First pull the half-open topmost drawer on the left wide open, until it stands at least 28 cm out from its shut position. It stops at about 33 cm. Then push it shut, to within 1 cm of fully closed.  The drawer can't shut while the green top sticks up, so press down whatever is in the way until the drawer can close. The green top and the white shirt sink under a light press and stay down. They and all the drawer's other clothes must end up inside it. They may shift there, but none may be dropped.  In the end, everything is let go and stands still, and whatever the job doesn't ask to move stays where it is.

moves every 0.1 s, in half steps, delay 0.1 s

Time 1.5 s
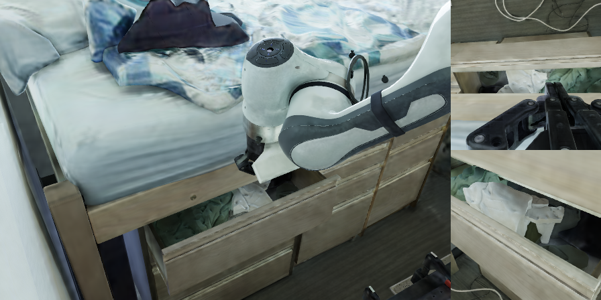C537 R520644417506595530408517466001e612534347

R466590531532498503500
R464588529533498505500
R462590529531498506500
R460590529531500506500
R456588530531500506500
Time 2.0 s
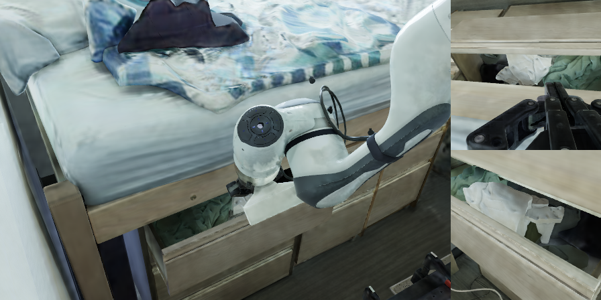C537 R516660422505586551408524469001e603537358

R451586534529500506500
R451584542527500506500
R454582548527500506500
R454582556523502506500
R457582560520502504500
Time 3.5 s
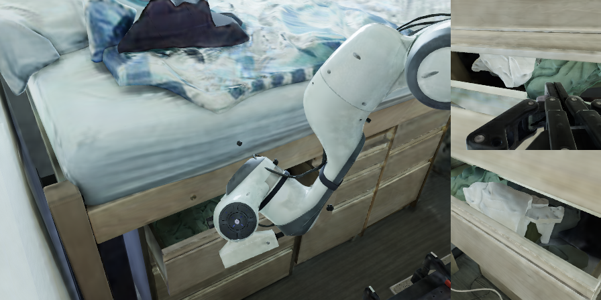C537 R503694438499571571407525474001e579559384

R486512523508500501500
R488512523508500501500
R489508519508500501500
R491504515508500501500
R491498513508500501500
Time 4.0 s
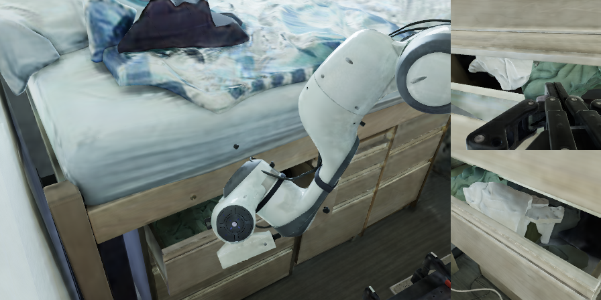C537 R501697440499570571407525474001e577562385

R493496511508500501500
R493494511508500501500
R495496510506500502500
R497496508
R496498506
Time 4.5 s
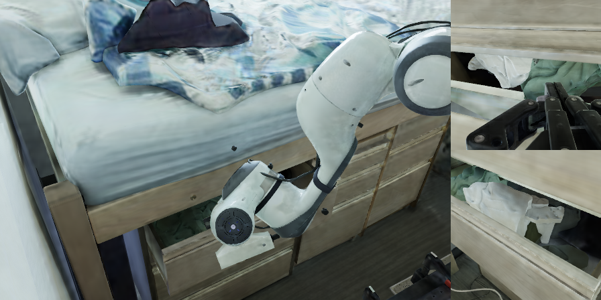C537 R501697441499569573406525475001e576562385

R498500504
hold
hold
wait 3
R497518516
R494538531
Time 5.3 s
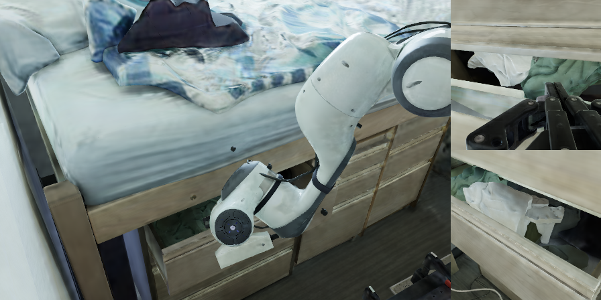C537 R500697442498568573406525475001e575563385

R492556545
R488568551
R480574550
R472574548
R476564528
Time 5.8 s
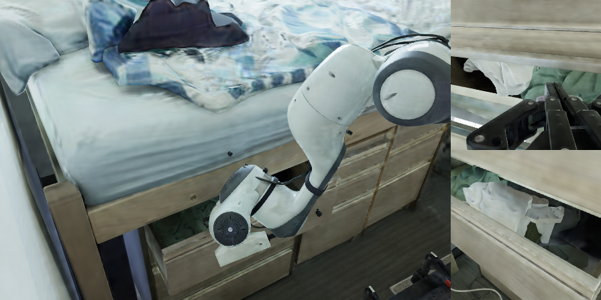C537 R500705450500567575406526476001e572570389

R483554511492498501500
R498536478488498497500
R512518455484498495500
R528512427479498494500
R544514402475498490500
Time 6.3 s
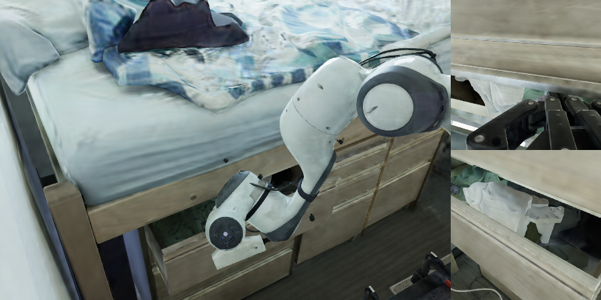C537 R499712452500567574406526476001e570576392

R556516379471498488500
R565516362469498486500
R571518356469498486500
R573516356469498486500
R573516360469496486500
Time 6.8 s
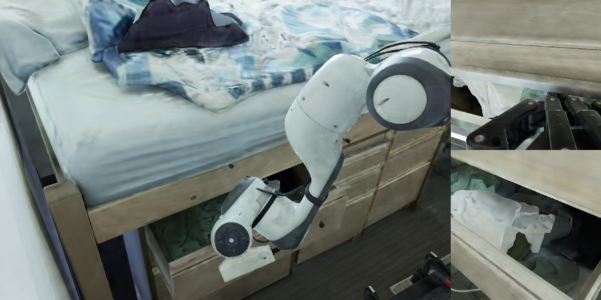C537 R505713440503573569407528475001e571572390

R573516362469496486500
R571516364469498486500
R561514383471498488500
R552510399475498492500
R538504425479498494500
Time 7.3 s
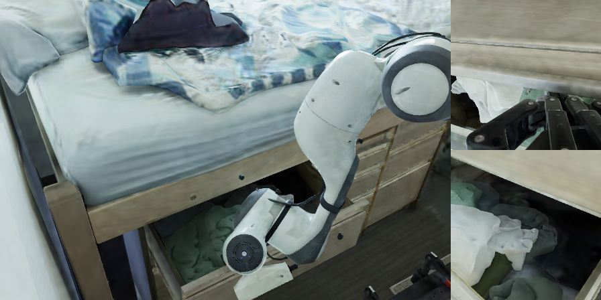C537 R514715423507578562409531472001e573566387

R528500444482498495500
R518454474482500495500
R512410497482500495500
R502376526484498495500
R496352550490498499500
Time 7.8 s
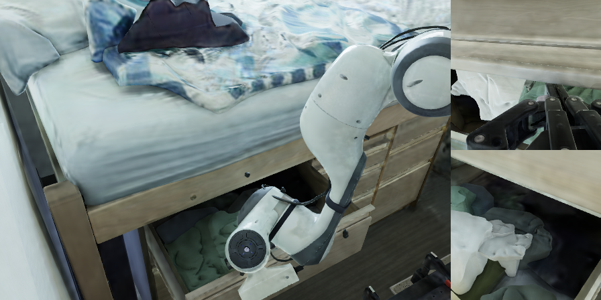C537 R516711420510582557410531470001e576562385

R498382550492498499500
R503420538492496499500
R506460520492496499500
R507482509490498499500
R502490506490498499500
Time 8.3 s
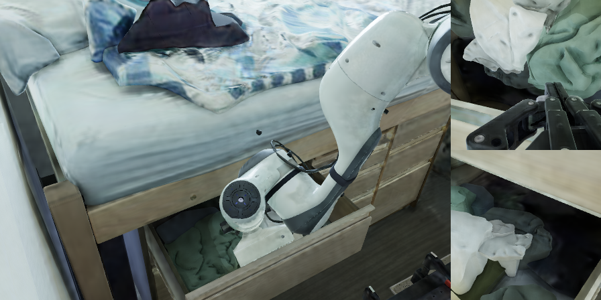C537 R513694431509582557410531470001e584554382

R498488506490498499500
R495486508490498499500
R495488508492498499500
R495488508492498501500
R496492504492500501500
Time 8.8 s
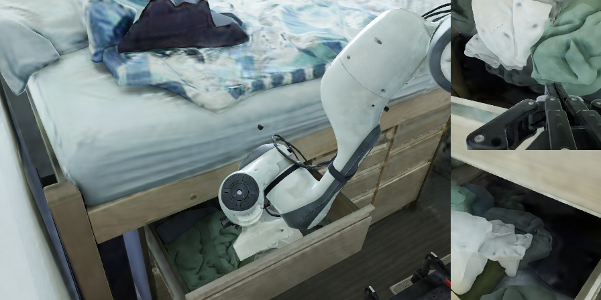C537 R513693434510582557410532470001e585554383

R498494500490500501500
R500496498490498499500
R500498494490498499500
R500498494490498499500
R499498492492498501500
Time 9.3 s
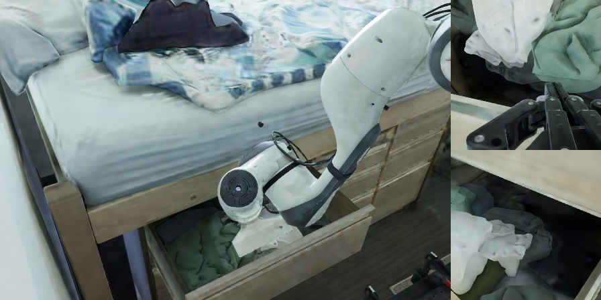C537 R513692435510582556410532470001e585554383

R500498496494498500500
R502496496
R502496496
R500494496
R500494496
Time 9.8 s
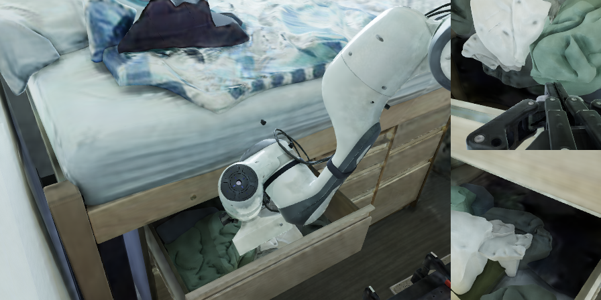C537 R512692434509584554410531468001e586554384

R502496498
R504496500
R504498500
R506498500
R506500500
R506500500
R504500500
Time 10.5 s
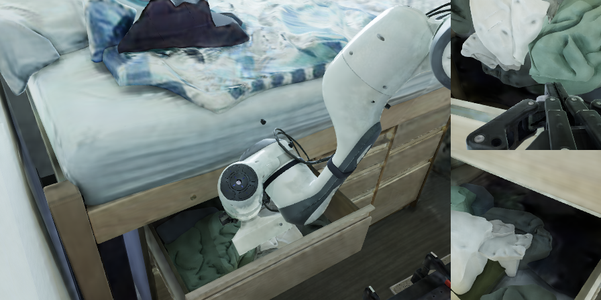C537 R512692434509584554410530468001e586553383

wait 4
R495526514
R490552529
R487566535
R483590534
R478608524
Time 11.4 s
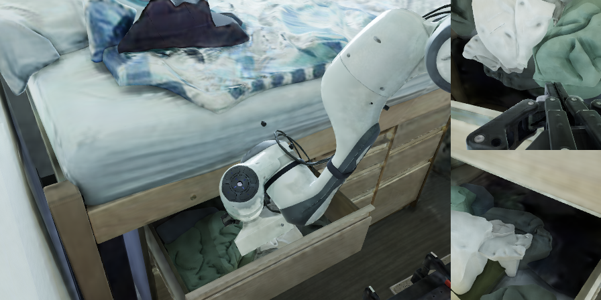C537 R514695436510584554411532468001e585555385

R475616516
R473618510
R473598508
R473586508
R473566508
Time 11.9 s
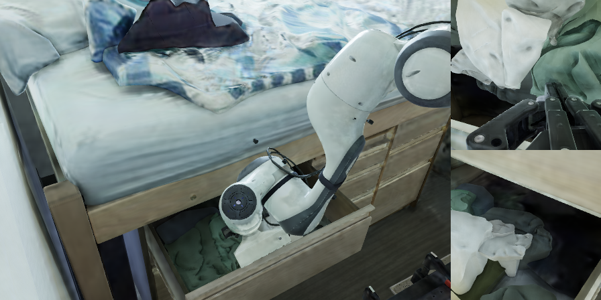C537 R514708437511584554411532468001e580563391

R475552508
R476494506
R478440506
R508412505
R544392502
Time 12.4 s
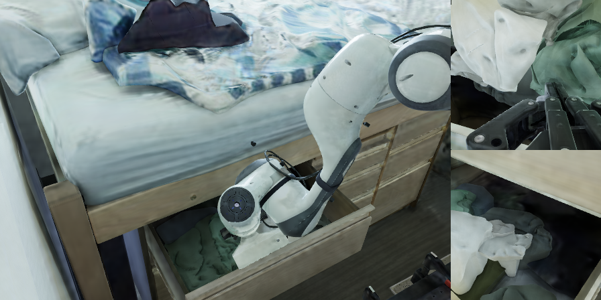C537 R513708438511583554410532469001e580564391

R580430500
R602472500
R602510500
R572550502
R538578501
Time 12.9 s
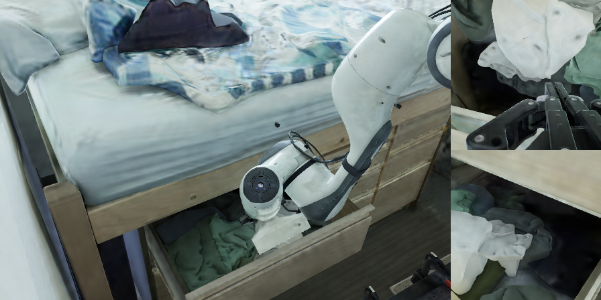C537 R526698440511583554411532469001e588554386

R510576499
R494588498
R484596501
R480586506
R480578506
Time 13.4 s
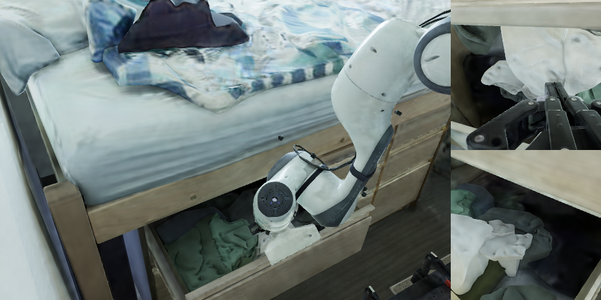C537 R532708440511583554411532468001e587558390

R482560503
R482546503
R480488496
R477436488
R471398460
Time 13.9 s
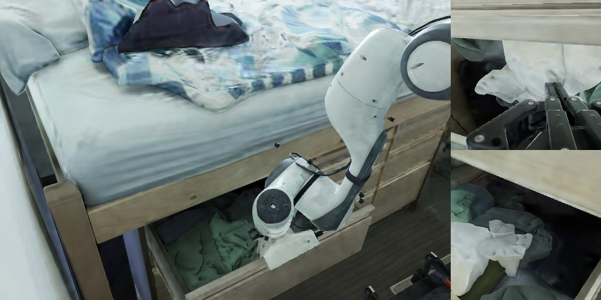C537 R531712440511584554410531469001e586560392

R469372436
R481398441
R497436460
R509472481
R511496493
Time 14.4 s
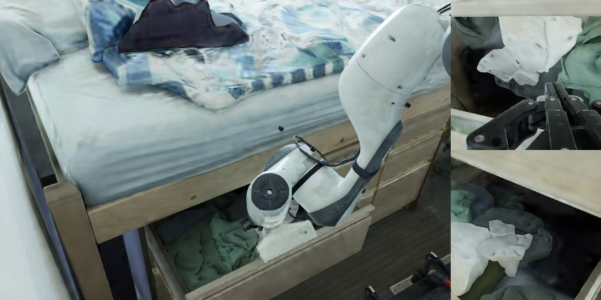C537 R526695432508584554410529468001e590550382

R506506498
R502506500
hold
R498502502
R498502502
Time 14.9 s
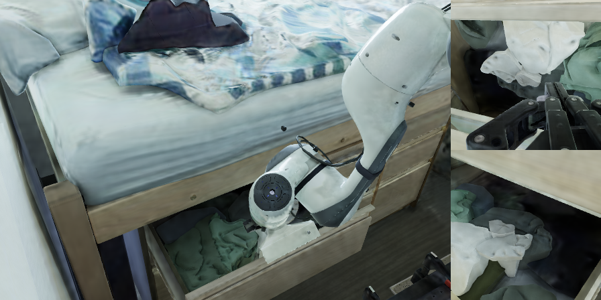C537 R527695431509584554410530468001e591549381

R496502502
R496502502
R496502502
R496502502
R494502500
R494502500
R496502500
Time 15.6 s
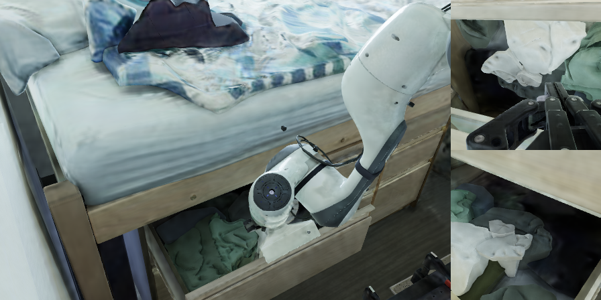C537 R527695432509584554410531468001e590549381

hold
hold
hold
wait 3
R502502470498502498500
R505504439496502498500
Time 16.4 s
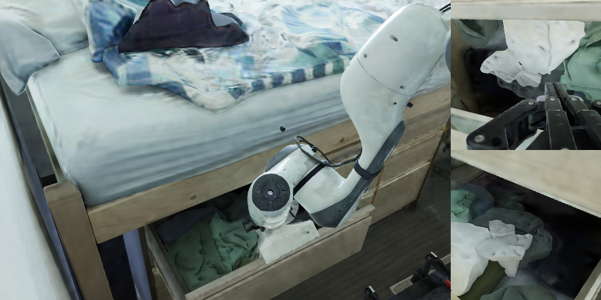C537 R527695432509584554410531468001e590550381

R507506413494502496500
R510504421
R513500417496500496500
R517496414
R518496406496502498500
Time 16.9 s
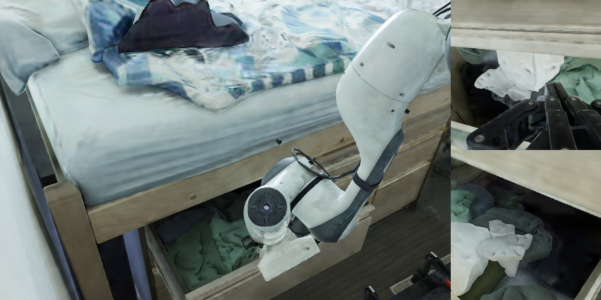C537 R526699419511586550411531466001e588550378

R518490426
R515506433498504500500
R511524439498504500500
R510534445498504498500
R505558457
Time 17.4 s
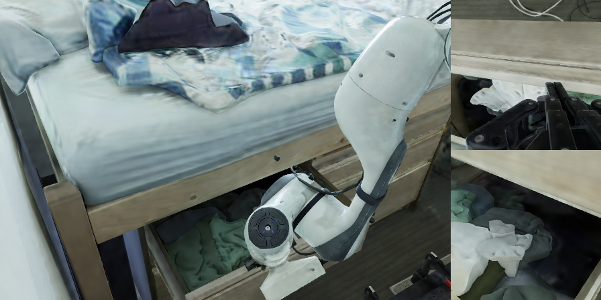C537 R527702406513587547412532465001e585550376

R498578470
R489592483
R486574495
R482580503
R479584508504500506500
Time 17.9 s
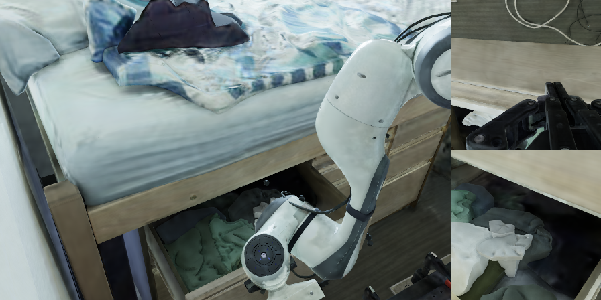C537 R528714400516588545412534466001e578558380

R475592508507500507500
R471582516509500509500
R468566525513500511500
R461542543519498514500
R456520556524498518500
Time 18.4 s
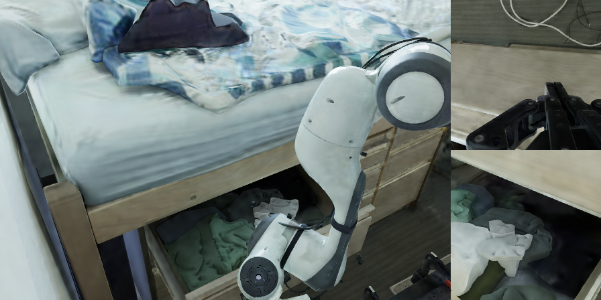C537 R526727403515586549412534468001e570568385

R449506568528498520500
R444498577528498522500
R446494575526498520500
R435492594530498522500
R429490610532498523500
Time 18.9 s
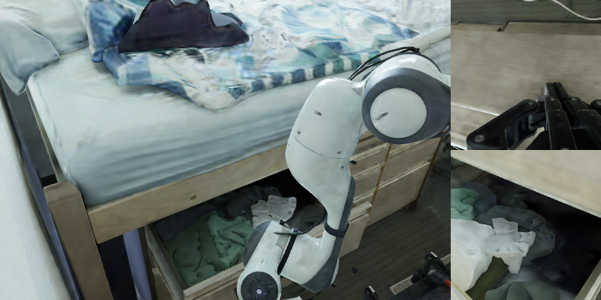C537 R521730411509580560409531472001e566573384

R425490614532498523500
R423488621534496523500
R424488623536496523500
R425488618534496523500
R427486618534498523500
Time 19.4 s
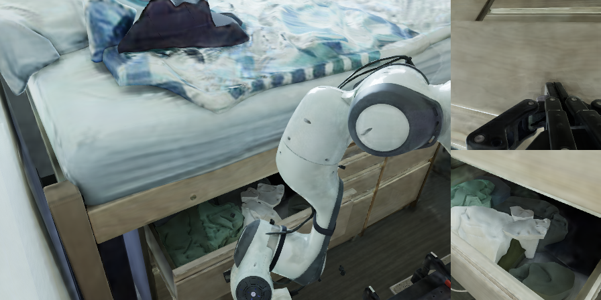C537 R513730426502570572407527476001e563579385

R427486618534498523500
R429486614534496521500
R429486618536496523500
R429484618536496523500
R431484616534496523500
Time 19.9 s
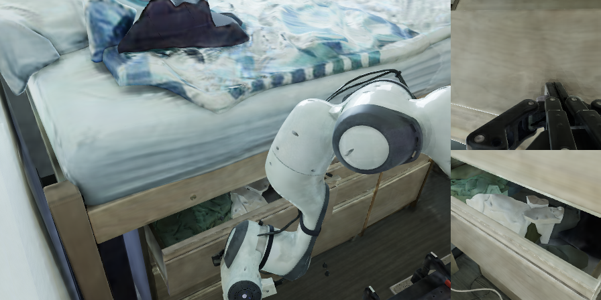C537 R504729442496556583404522481001e559587385

R431484618534496523500
R431482620534496523500
R433482616534496521500
R433482614530496520500
R436484607523496516500e504570530
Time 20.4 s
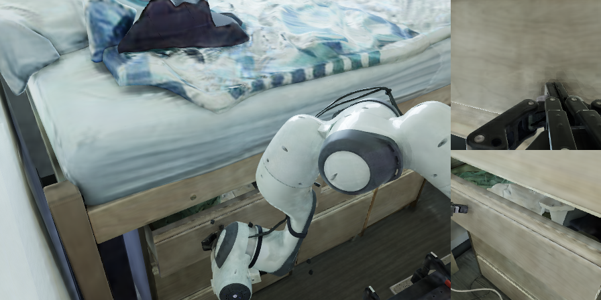C537 R496729457492541591403517484001e556598386

R442484597519496514500e511562531
R452484580515496511500
R457486570511496509500
R463486561506496505500
R466486555504496504500
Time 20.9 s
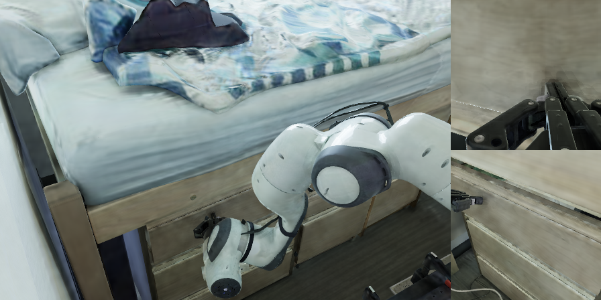C537 R490728469490533594402513485001e556606388

R468486551502496504500
R470488549502496504500
R472488548500494504500
R472490546500494504500
R472490546500494502500
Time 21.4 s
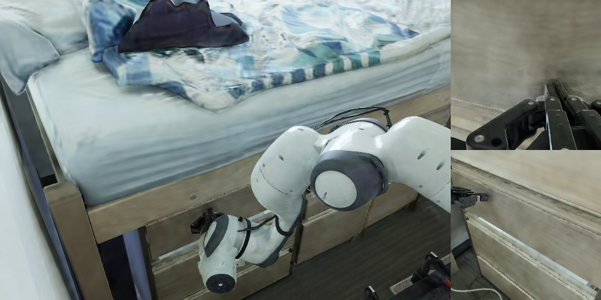C537 R487728473491531595402512486001e556610389

R473490542500494502500
R477490538500494502500
R478490532500494502500
R482490530500494502500
R482490528500494504500e516506525
